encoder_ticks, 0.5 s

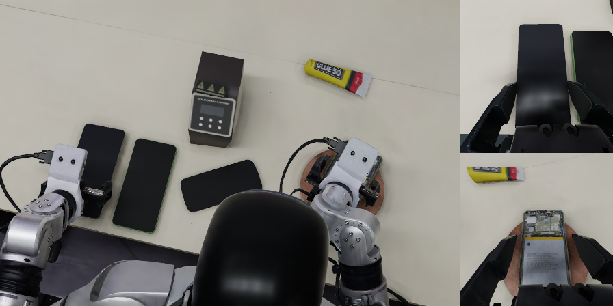R joints -21 -6 14 -27 69 56 -88, 301 -111 42, 70 -22 -68, -30 -96 0, 82. L joints 35 51 35 -28 -61 51 -4, 186 324 23, 65 0 -76, 2 -100 2, 74. Camera -68 12 955, 36 9 -93, 23 -97 0
1807,1977,2212,1736,2830,2689,1050,82,2445,2633,2443,1725,1356,2632,1997,74

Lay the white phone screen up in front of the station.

1837,1968,2244,1732,2769,2647,1097,83,2438,2625,2410,1743,1385,2607,1992,34
